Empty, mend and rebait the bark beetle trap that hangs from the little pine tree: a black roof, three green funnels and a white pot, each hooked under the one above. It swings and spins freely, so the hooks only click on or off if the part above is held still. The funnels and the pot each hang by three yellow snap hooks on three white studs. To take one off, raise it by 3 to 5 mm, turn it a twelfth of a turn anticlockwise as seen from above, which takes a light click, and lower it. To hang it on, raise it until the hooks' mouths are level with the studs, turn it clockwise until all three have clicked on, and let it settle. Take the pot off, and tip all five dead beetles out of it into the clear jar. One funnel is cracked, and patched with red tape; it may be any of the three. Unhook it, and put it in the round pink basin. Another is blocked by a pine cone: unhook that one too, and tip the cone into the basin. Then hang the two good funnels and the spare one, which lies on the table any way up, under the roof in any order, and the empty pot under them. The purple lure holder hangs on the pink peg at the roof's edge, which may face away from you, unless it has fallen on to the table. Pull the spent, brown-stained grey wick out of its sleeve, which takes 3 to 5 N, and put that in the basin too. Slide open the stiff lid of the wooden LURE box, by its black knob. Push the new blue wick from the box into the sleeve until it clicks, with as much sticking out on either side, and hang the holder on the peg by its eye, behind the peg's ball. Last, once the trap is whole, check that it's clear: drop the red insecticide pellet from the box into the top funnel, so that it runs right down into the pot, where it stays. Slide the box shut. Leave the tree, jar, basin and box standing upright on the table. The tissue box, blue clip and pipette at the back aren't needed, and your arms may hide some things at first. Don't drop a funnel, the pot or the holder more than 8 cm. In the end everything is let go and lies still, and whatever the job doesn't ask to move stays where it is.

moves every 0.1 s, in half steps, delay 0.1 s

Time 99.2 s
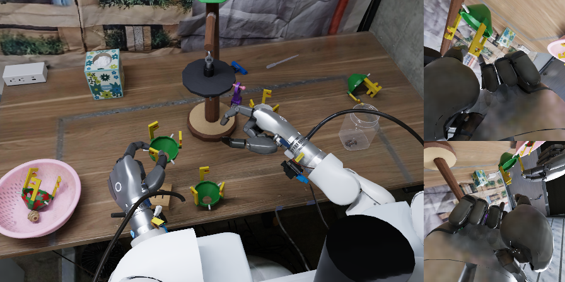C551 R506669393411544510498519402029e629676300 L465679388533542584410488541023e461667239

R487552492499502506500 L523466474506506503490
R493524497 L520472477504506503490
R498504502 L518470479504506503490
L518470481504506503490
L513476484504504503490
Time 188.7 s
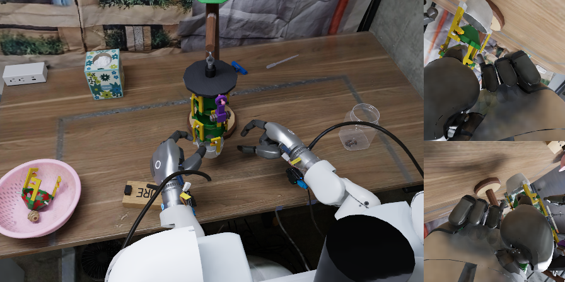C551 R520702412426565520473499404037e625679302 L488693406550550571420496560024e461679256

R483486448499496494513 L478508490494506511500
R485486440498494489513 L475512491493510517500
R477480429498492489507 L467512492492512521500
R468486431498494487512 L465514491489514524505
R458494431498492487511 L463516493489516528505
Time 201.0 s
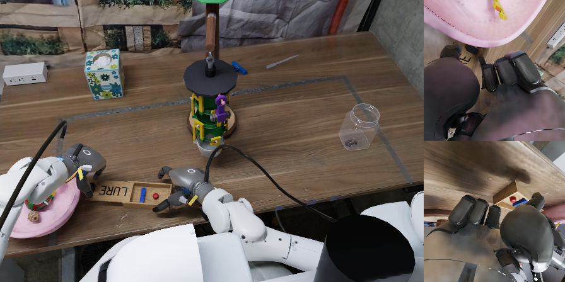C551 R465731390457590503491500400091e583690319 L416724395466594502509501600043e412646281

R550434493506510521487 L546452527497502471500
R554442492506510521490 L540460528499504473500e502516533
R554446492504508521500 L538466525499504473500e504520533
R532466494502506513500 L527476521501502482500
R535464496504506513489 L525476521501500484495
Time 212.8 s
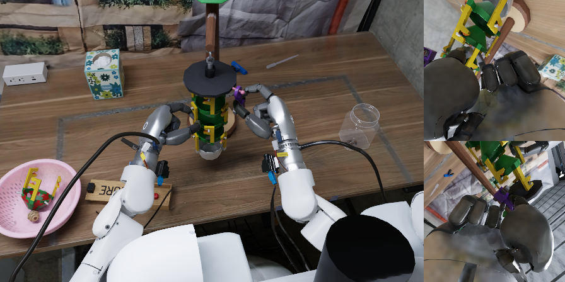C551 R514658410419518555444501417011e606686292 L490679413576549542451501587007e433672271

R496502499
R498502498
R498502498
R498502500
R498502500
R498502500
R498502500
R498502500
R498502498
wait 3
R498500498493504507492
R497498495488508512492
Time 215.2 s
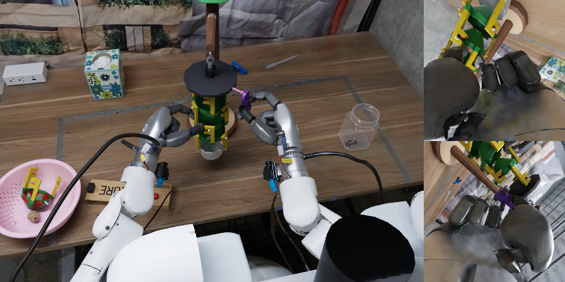C551 R518658405420516558440487421011e603684283 L489681413576550541451502587023e433671271

R528494483509498494492 L478482490
R519494487517496487492 L451478477
R509494494522496480492 L446488461498496498500
R503494496524494478492 L458498452493492495500
R498494498522494480492 L489504439486490487500
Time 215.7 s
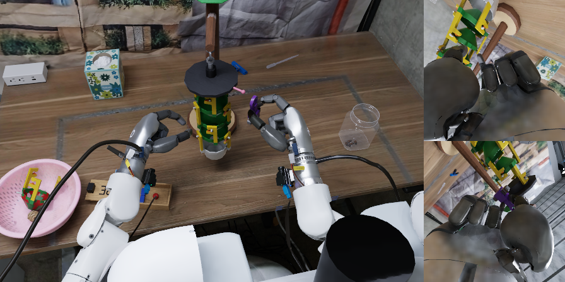C551 R522657401419517557443502418011e613680282 L481681407577550541450505587024e432667265

R500496500521496484492 L509510432479488484500
R500496500514498490492 L516502448484492487500
R498500500514498488492 L516500448486492487500
R496498497517496485492 L513502441483488485500
R498500500514496488492 L513502450485490485500
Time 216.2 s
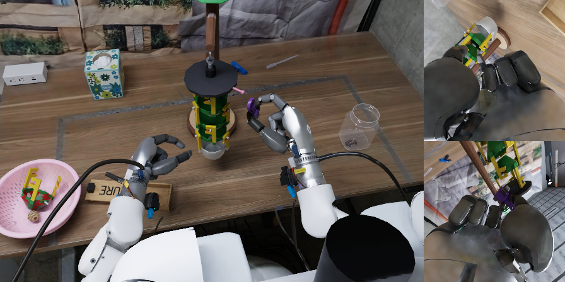C551 R521657400419520556448521417011e619679287 L482687393579548539445526579024e436662250

R498500502516496489492 L513502450485490485500
R496502499521496486492 L513504443483488485500
R498504500517498487492 L511500451486490487500
R496508499517496485492 L506490479495496495500
R492510499524494482492 L500482500
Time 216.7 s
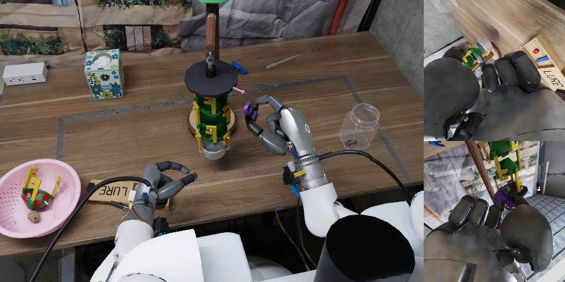C551 R520658400420521556455538420011e624678293 L485692380581545538443545568024e442656238

R490516498529494477492 L499480508
R490520498529494477492 L501482506
R490518498526492478492 L501482506
R490518500524492480492 L501482506
R492514501523494484492 L501482508
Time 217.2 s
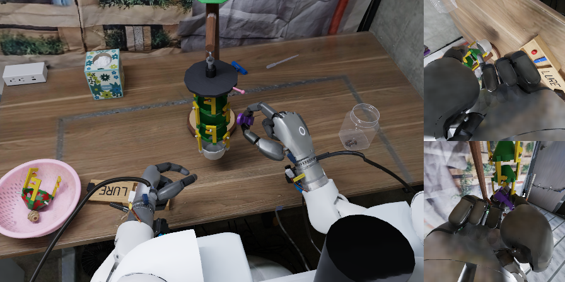C551 R517663398420524555469563428011e629676301 L485692380581546538442546568024e442655238

R492514501521496486492 L501480508
R492514499519496485492 L499484506
R493512497519494485492 L499486506
R493512497521494484492 L499486506
R492514499522494482492 L499488506
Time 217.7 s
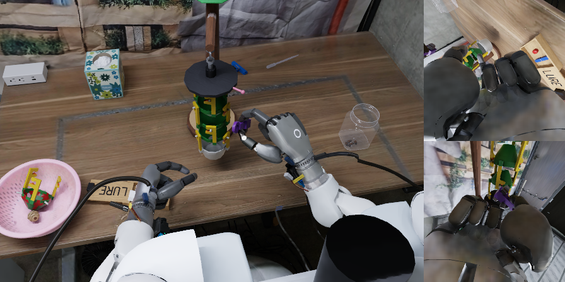C551 R515667397421526556482578440011e631675307 L485691380581545538443545568024e442655238

R490514498522494482492 L499488506
R491512496524492482492e501498518 L499488504
R493512497524492482492e501498518 L499488504
R496512501524494482492 L499488506
R494512501526494480492 L499488506
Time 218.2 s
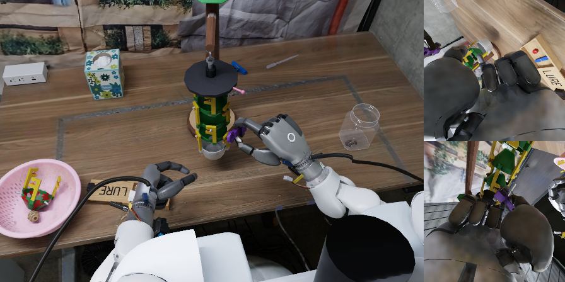C551 R512672396422528556500590456011e633673313 L485691380581545538443545568024e442655238

R492512499528492479492 L499488506
R493514497529490477492 L499488506
R493514497527490477492 L499488506
R490514498529492477492 L499490504
R491514496529492477492 L500492502
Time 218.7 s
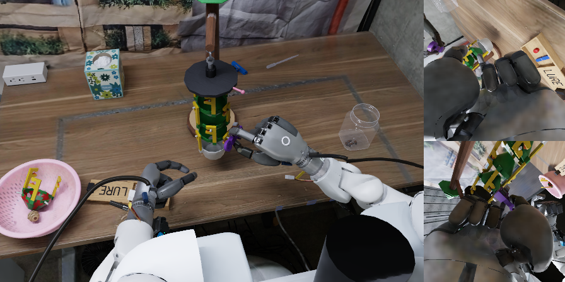C551 R511677395424530557522595479011e636670320 L485690380581545538443545569024e442655238

R491514496529490475492 L500496502
R491514496531490473492
R489510496531490475492
R489508494529490477492
R491508494526490478492
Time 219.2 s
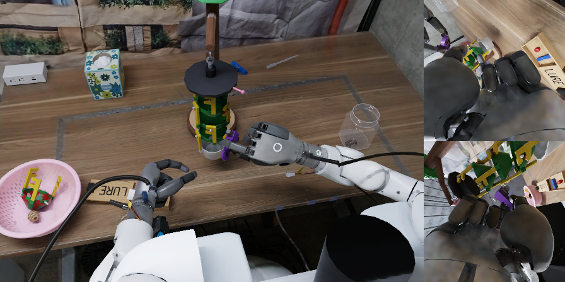C551 R508682394427533560544590505011e638666327 L485690381581545538443544569024e442656238

R491508494524490480492
R491508496524492480492
R491508494526492480492
R491506494526490480492
R491508494524490480492
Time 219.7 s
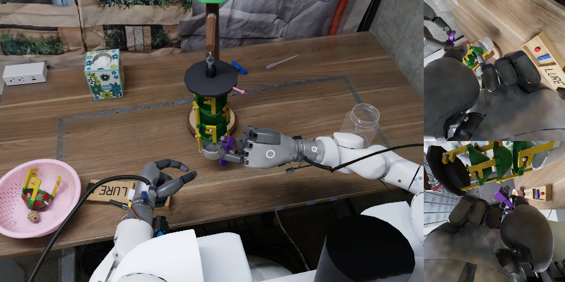C551 R507686393429533562559576527011e639662332 L485690381581545538442544569024e442656238

R491506494524492480492
R489508492524492480492
R489508492524490480492
R489508492524490480492
R489506494524492480492
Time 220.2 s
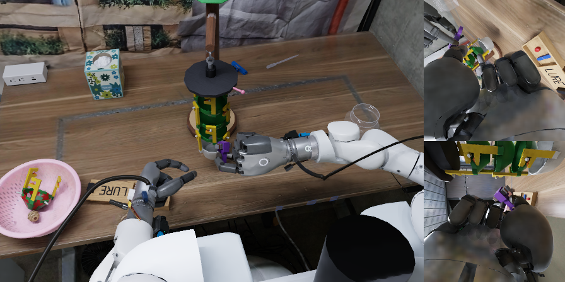C551 R505690392431534564569556546011e640659337 L485690381581545538442544569024e442656238

R489506492524492480492
R489506492524490480492
R489508492524490480492
R487508492524490480492
R488506490524490480492
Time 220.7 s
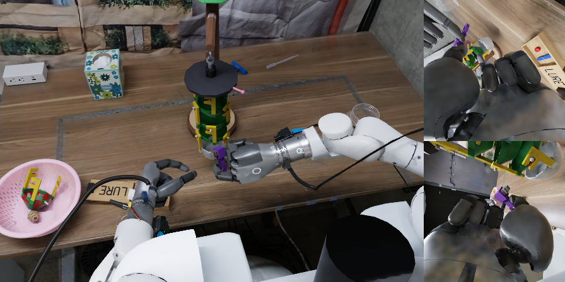C551 R504694391433533566574531560011e639656343 L485690381581545538442544569024e442656238

R485504491524490482492
R487504492521492484492
R489502492514494488492
R490502490516494489492
R489504494519492485492
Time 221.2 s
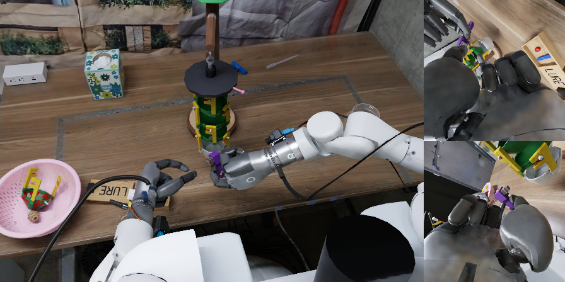C551 R502697390434532568574508567011e636656347 L485690381581545538442544569024e442656238

R488502490514492488492
R491496492507496495492
R495496495
R496496497
R496496497
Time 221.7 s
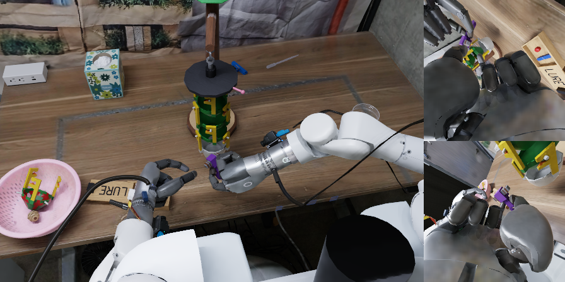C551 R502698389434531569572498569011e634656350 L485690381581545538442544569024e442656238

R496496497
R496496497
R496496497
R496496499
hold
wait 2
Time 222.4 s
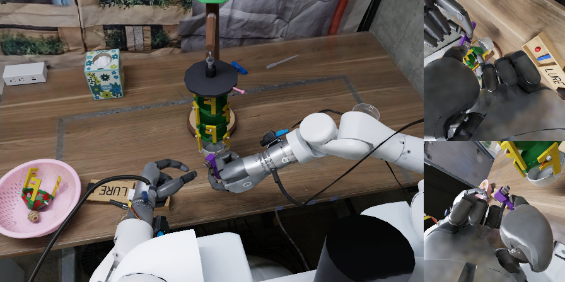C551 R501697389434531569572498570011e634656350 L485690381581545538442544569024e442656238

hold
L515502509
L527504517498502500500
L524500515
L522498514
L522504514
L522504514
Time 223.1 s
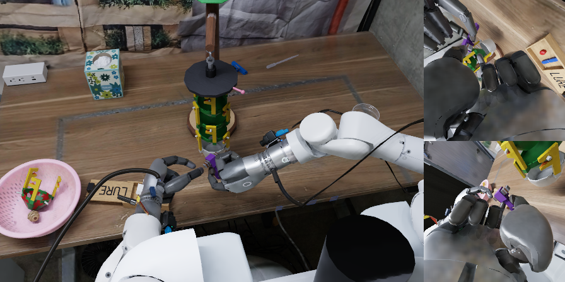C551 R501697389434531569572498570011e634656350 L490690384581545538443545569024e442660242

L518504512
L514504511
L513506508
L511506508
L509506508
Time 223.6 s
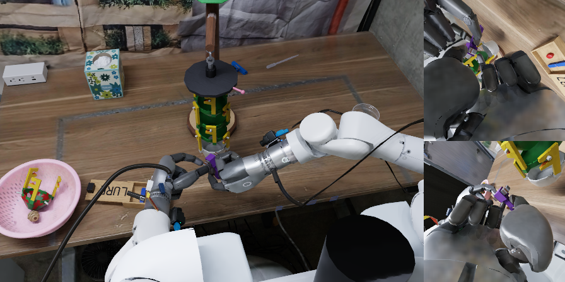C551 R501697389434531569572498570011e634656350 L494691386581545538443545569024e442663246

L507506505
L505506505
L502506502
L500504502
L498504502498500502474
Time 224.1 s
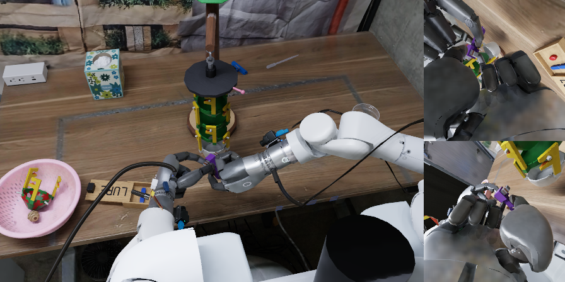C551 R501697389434531569572498570011e634656350 L496691387581545537444545569024e442665247

L498504502498500502474
L498500500500500502493
L498500500500500500493
L500500500500500500493
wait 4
L495502495
L490502490
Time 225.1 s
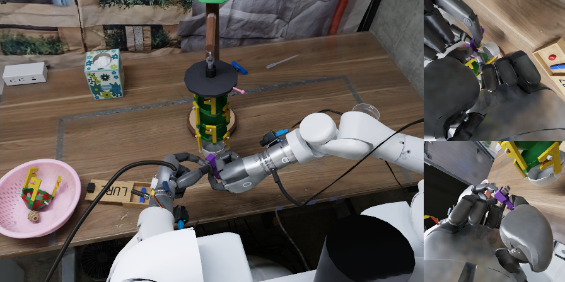C551 R501697389434531568571498570011e634656350 L495692387581545537443545569009e442665247

L484504487
R504504503 L483508485
R504504503 L476508477
R504502503 L472510474
R504504503 L472510476
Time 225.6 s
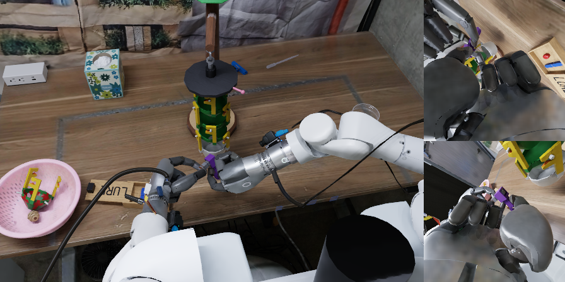C551 R500697389434531568571499570011e634656350 L492692384581545537443545569009e442661243

R504504503 L483508485
L486506487
L486506487
L484508487
L484508487
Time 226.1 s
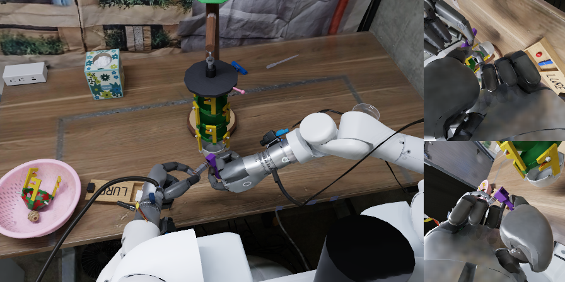C551 R501697390434531569572498570011e634656350 L488692381581545537443545569009e442657239

L484508487
L484508487
L488508490
L493506495
L496504497
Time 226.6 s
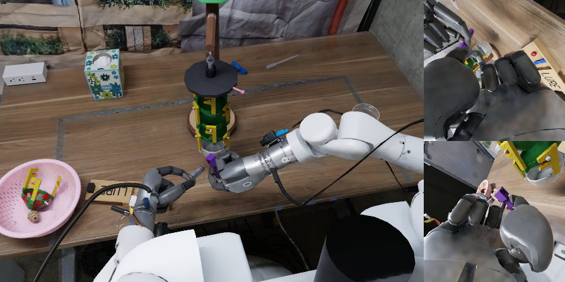C551 R501698389434531569572498570011e634656350 L486693378581545537443545569009e442654237

L498504500
L498504500
L498504500
L498504500
L498504500
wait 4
L470504496499500508493
L440508495497500514493
L420510493496500520493
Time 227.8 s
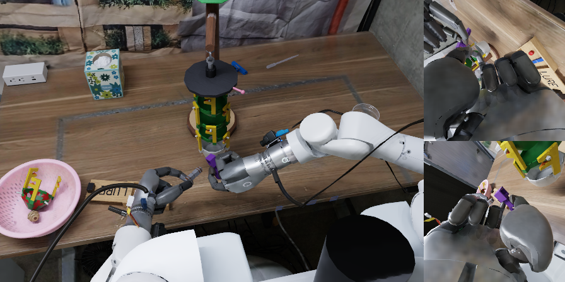C551 R501698389434531569572498570011e634656350 L483694378580548537442544569009e442653236

L448508494498500512493
L450506495498500512493
L440510493495500513493
L420510493496500520493
L448506496498500512493
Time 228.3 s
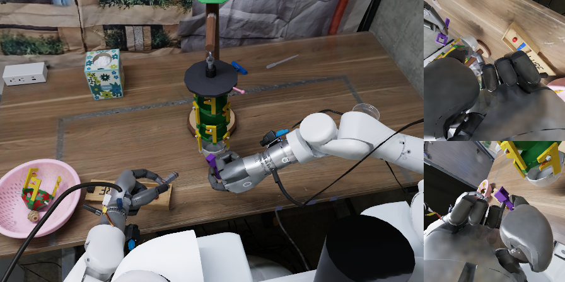C551 R501698389434531569572498570011e634656350 L468696377574558535438539568009e439648235

L448506496498500512493
L440508495495500515493
L422510494496500520493
L450506495498500512493
L448508494498500512493
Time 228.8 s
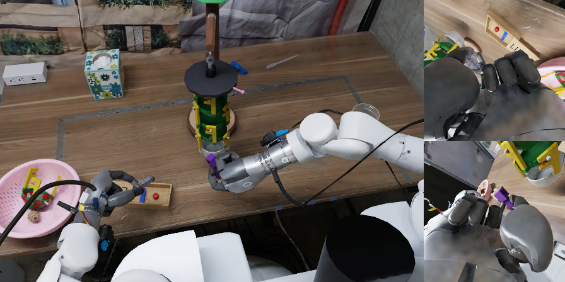C551 R501698389434531569572498570011e634656350 L454698376567567533434533567009e436645235

L438508495497502516493
L420510495496500520493
L450506497498500512493
L452506495496500511493
L440508493495500513493
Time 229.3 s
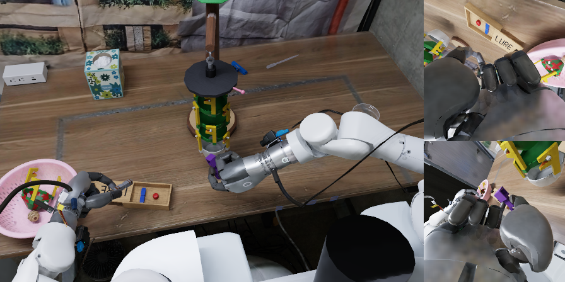C551 R501698389434531569572498570011e634656350 L440700375559574531431528567009e434643236

L420508493497500518493
L450506497498500512493
L450506497498500512493
L440508495497502516493
L420508495496500520493
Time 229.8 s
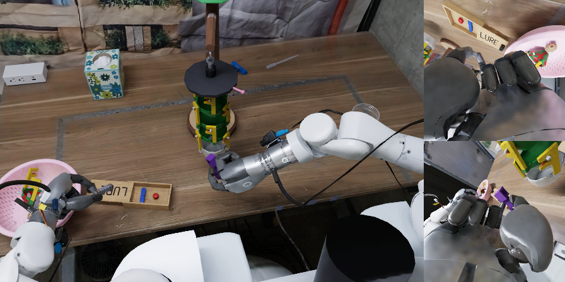C551 R501698389434531569572498570011e634656350 L427702373551581528428522566009e432641237

L449504499498500512493
L451504499498500512493
L442506495497502516493
L421506496497500518493
L449504499498500510493
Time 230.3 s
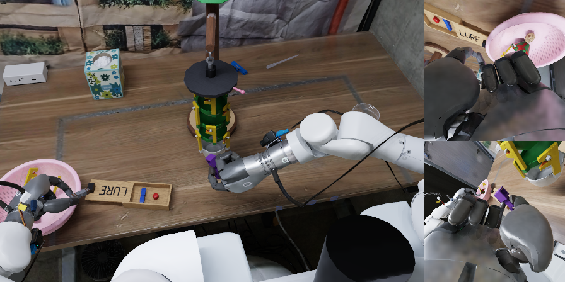C551 R501698389434531569572498570011e634656350 L412704372540588525426515566009e429640239

L449504499498500512493
L442506497497502516493
L423506496497500518493
L452504497498500512493
L452504497498500512493
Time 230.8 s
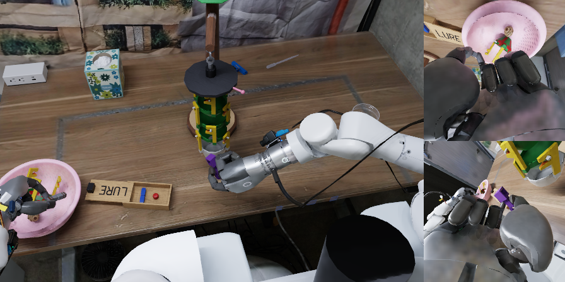C551 R501698389434531569572498570011e634656350 L398706371530592523425508566009e426639242

L440508497497502514493
L423508496497500518493
L435518498497500516493
L453524499498500510493
L468530498497500507493
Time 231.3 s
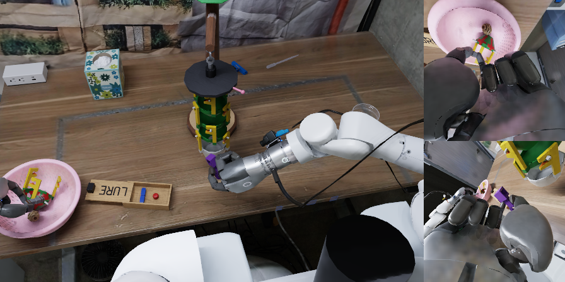C551 R501698389434531569572498570011e634656350 L383709370520596521425501566009e423639246

L482520499
L496518501
L502522502
L502524500
L502520500
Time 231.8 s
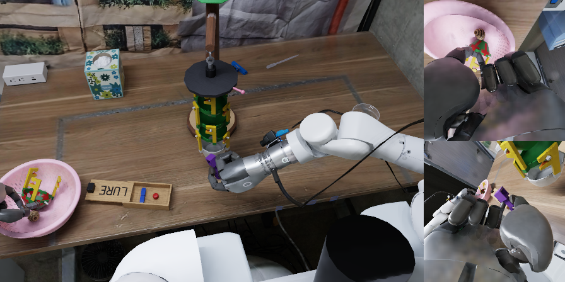C551 R501698389434531569572498570011e634656350 L380714370517597519425500566009e422641249

L502516502
L502516502
L502516500
L500516500
L502510500500502500520
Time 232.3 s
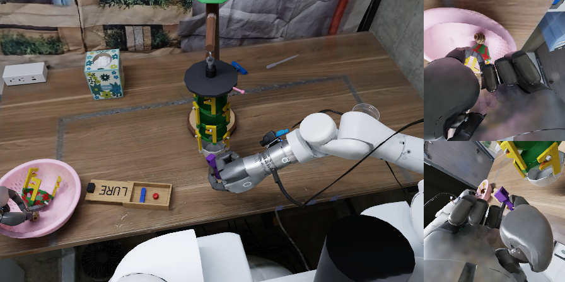C551 R501698389434531569572498570011e634656350 L380718370517597519425500566009e422642250

L502504502502502500520
L502500502502502500514
hold
hold
hold
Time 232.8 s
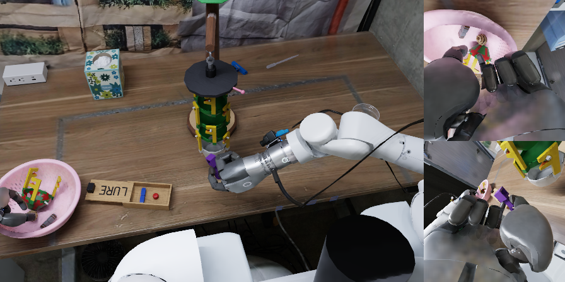C551 R501698389434531569572498570011e634656350 L380719370518596520425500566023e422642250

hold
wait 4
L504466501500498500500
L508430501
L535436511506490499500
L558464517511482498500
